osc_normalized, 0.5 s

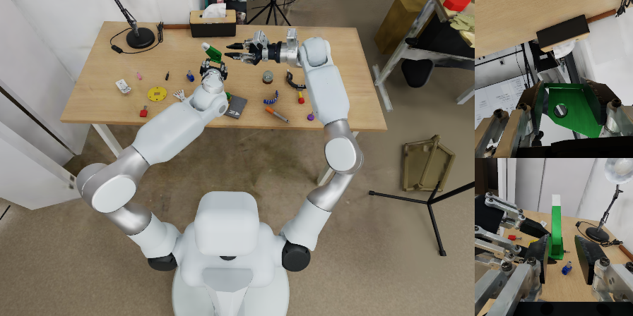R 631 9 270, 23 96 -17, 95 -19 23, 29. L 635 58 221, 95 0 -32, 8 97 23, 40. Camera -131 -18 877, 48 -1 -88, 0 -100 1

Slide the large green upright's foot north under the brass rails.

[-0.001, 0.003, 0.001, 0.000, 0.000, 0.000, 0.39, 0.039, -0.028, 0.036, 0.152, -0.082, -0.077, 0.43]
